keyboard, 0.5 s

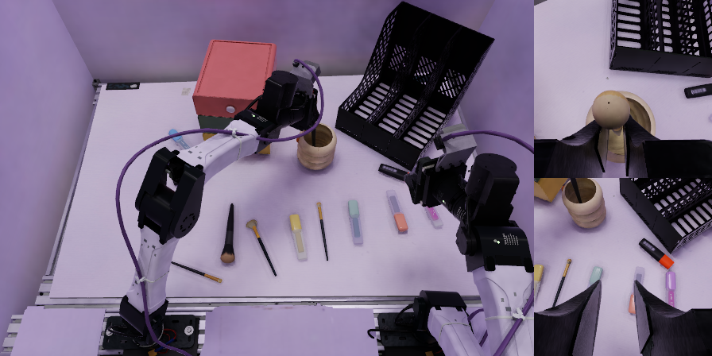R 282 697 437, -28 37 88, 96 3 29, 33. L 98 781 674, 62 41 67, 78 -20 -60, 13. Camera 942, -2 85 53, 100 3 0

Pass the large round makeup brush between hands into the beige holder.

L> a1 f49 s9 k2 j1 x13
